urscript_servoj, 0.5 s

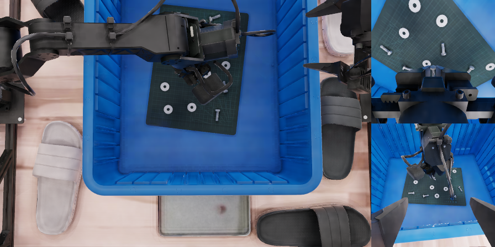R joints -18 52 64 -54 -10 -9, 52 -201 291, 6 74 -67, 100 -7 1, 80. L joints 7 128 105 -58 -1 -28, 58 -7 68, 3 -16 -99, 82 57 -7, 10. Camera -118 -7 861, 6 2 -100, 0 -100 -2
servoj([-0.3099, 0.9075, 1.1191, -0.9505, -0.1723, -0.1648]) # right
rq_move(0) # right
servoj([0.1203, 2.2363, 1.8380, -1.0127, -0.0118, -0.4948]) # left
rq_move(222) # left

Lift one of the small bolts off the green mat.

servoj([-0.3106, 0.8930, 1.1187, -0.9478, -0.1745, -0.1681]) # right
servoj([0.0367, 1.8539, 1.4520, -0.6840, -0.0265, -0.3784]) # left
rq_move(255) # left
